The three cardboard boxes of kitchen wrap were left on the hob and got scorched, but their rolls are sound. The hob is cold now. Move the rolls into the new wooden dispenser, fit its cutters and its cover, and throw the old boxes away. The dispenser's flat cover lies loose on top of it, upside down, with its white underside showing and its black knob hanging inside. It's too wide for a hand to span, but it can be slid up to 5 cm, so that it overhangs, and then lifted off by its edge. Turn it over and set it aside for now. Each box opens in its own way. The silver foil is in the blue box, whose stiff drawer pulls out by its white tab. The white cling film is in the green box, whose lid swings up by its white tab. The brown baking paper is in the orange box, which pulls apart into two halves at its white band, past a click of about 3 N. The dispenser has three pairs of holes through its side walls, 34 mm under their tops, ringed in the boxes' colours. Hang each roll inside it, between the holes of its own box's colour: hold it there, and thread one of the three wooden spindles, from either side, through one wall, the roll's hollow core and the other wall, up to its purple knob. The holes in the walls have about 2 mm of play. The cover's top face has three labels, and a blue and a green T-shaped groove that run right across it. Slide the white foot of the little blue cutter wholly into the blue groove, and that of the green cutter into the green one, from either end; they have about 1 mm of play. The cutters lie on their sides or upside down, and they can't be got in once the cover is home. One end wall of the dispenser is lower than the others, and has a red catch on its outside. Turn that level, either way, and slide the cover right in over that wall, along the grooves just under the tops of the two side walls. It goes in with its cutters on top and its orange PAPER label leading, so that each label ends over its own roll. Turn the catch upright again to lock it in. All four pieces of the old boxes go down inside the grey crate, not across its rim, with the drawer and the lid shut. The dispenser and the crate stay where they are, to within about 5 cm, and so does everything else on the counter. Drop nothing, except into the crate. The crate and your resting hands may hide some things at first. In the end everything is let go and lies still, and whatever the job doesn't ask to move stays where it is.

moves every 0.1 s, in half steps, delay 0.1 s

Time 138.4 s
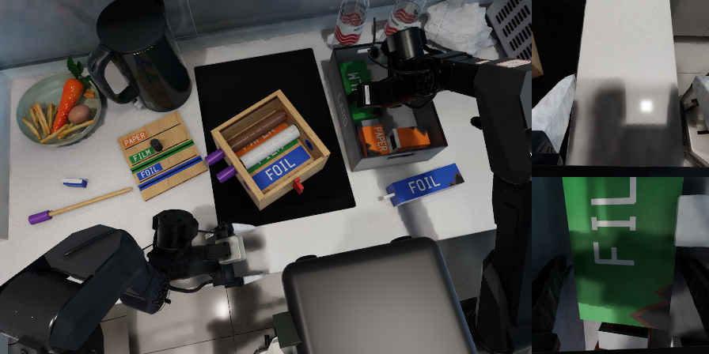C573 R555675351475592529596521516079 L495677267583553518522500402085

R512402495502504501500
R531420484498516501500
R547446473493526502500
R537474477492518500500
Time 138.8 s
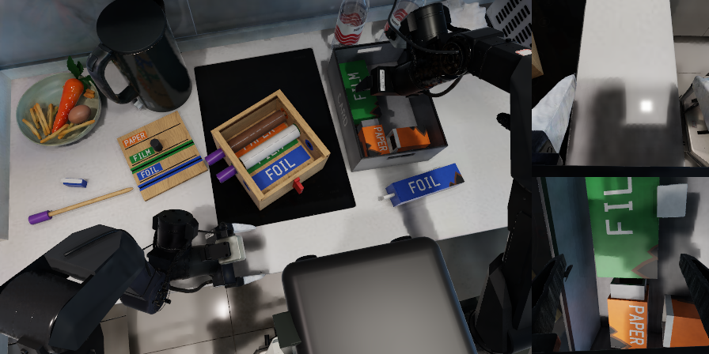C573 R560659349477593530597522507079 L495677267583553518522500402085

R539486469490520499481
R548488459487528501481
R540490467490520499489
R540484467492522500500
